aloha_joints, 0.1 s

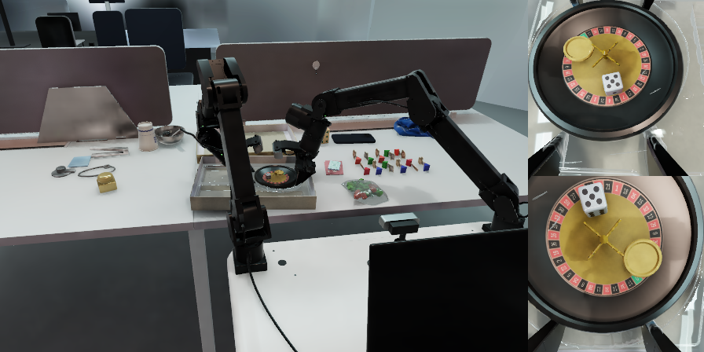R joints 50 138 120 -56 -6 -33, 329 120 15, 4 28 -96, 99 -13 1, 65. L joints 10 119 81 -64 40 114, 346 253 15, -9 -67 -73, -99 12 1, 64. Camera -619 366 559, 87 -13 -48, -15 -99 0
[0.180, 2.083, 1.406, -1.114, 0.695, 1.986, 0.73, 0.865, 2.414, 2.102, -0.978, -0.101, -0.573, 0.74]

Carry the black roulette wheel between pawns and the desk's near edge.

[0.170, 2.082, 1.401, -1.134, 0.723, 1.983, 0.68, 0.872, 2.417, 2.102, -0.926, -0.121, -0.571, 0.68]
